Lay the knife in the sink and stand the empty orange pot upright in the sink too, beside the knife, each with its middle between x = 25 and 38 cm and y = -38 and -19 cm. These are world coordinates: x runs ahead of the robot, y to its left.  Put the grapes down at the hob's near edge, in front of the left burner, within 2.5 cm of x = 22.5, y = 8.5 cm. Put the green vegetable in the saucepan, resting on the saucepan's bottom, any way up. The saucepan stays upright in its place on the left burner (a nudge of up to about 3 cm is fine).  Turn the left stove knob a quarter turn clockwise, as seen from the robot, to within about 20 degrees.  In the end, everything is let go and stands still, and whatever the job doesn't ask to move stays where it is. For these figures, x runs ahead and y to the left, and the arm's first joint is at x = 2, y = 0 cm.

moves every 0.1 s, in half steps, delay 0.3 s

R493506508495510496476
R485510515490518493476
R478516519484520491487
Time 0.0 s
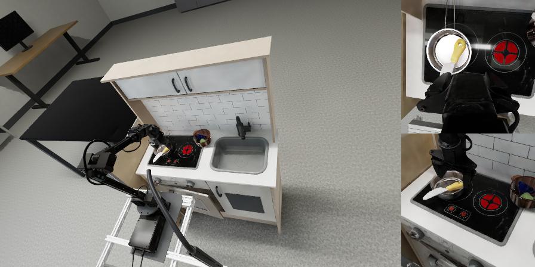C545 R400669400490597520403486518056

R475516520481520493500
R477516521482522491500
R477516521484522491500
R484510512489510495500
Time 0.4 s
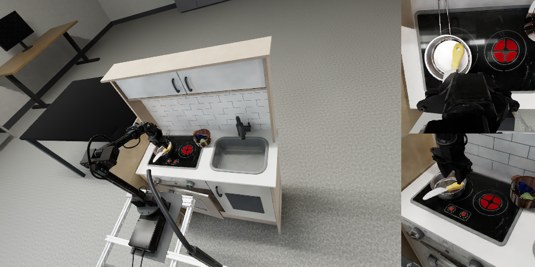C545 R398672405499599512407494536033

R487510509491508495500
R488508507491514495500
R487508509488512497500
R488506505490508497500
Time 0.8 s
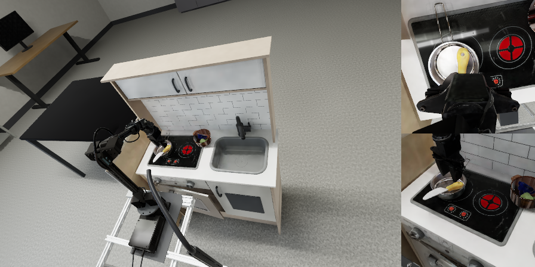C545 R395674409505600504412503548033

R490504505493508496500
R490504505493508496500
R490506507492510498500
R491506504492508498500
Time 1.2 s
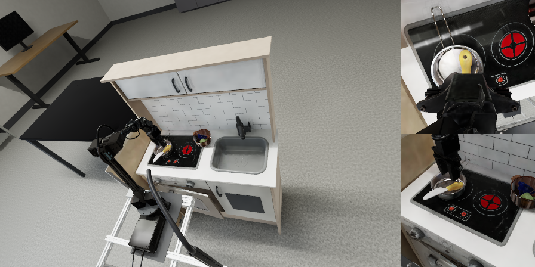C545 R393676411508600499416508554033

R494502500496504499500
R497498497
R499496496
R499498496
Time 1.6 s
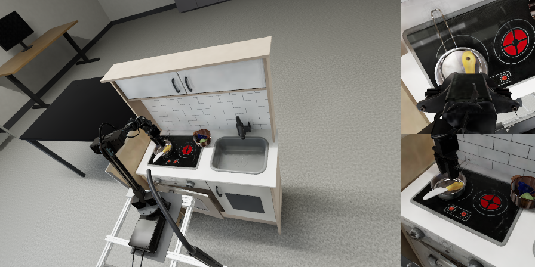C545 R392678412511599494420512559033

R499498496
R499498498
hold
R501512496
R504526493
R506538493
R509544492
R510538495498502501500
R507532496
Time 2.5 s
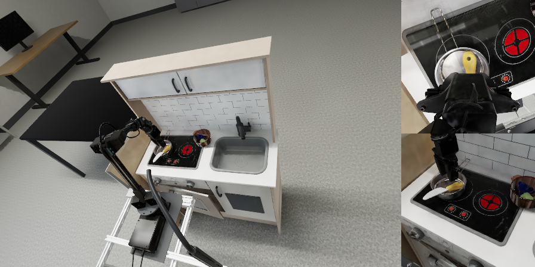C545 R392681412510599494420512559033

R507524498
R506520495
R505512497500500500467
R505508497500502500467
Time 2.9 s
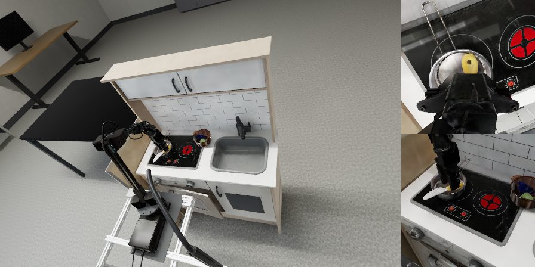C545 R392687411510599493420512559033

R504504499500502500479
R504504499500500500479
R504504499500500500479
R501488502
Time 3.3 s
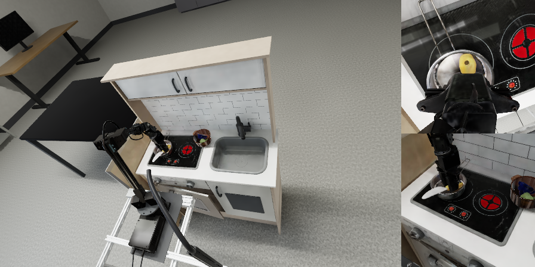C545 R393687411510599493420512559022

R497470503
R491446508502498501490
R486426513
R485432515506498502490
R487450511505498504490
R491474504
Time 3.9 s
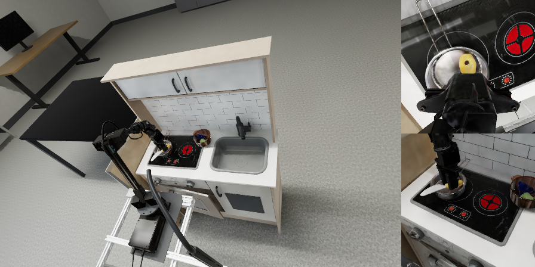C545 R393681411511599490421514560022

R493486502
R493494502
R495494503
R493494502
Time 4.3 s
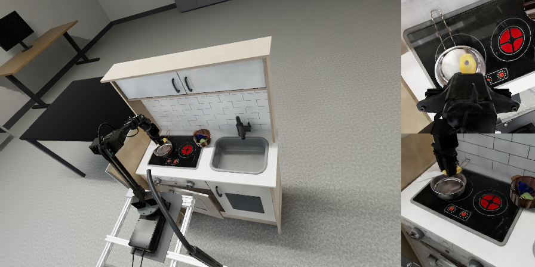C545 R392675412511599493421513559022

R496496501
R498496501
hold
hold
